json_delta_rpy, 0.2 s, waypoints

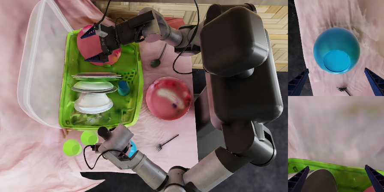R 539 -209 326, 96 17 -25, 17 -99 -2, 103. L 403 187 99, 0 0 -100, -6 -100 0, 103. Camera 320 284 1261, -1 -28 -96, -100 5 0

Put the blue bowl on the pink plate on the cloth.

{"left": {"position": {"x": 4.5, "y": 0.2, "z": -5.8}, "rotation": {"roll": 0.1, "pitch": 0.0, "yaw": -9.0}}}
